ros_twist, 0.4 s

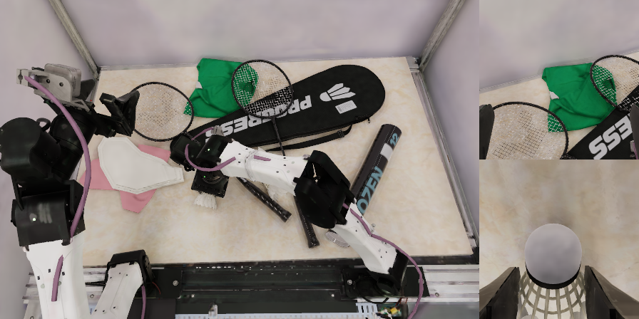R 241 140 52, 29 8 -95, -23 -96 -16, 37. L 256 271 471, 96 -29 8, -28 -96 -3, 86. Camera -158 20 953, 48 3 -88, 0 -100 -4

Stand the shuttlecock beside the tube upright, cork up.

right_twist: {linear: {x: -0.002, y: 0.014, z: 0.011}, angular: {x: -0.13, y: -0.64, z: 0.14}}
right_gripper: {position: 0.032}
left_twist: {linear: {x: 0.000, y: 0.000, z: 0.000}, angular: {x: 0.00, y: 0.00, z: 0.00}}
left_gripper: {position: 0.087}
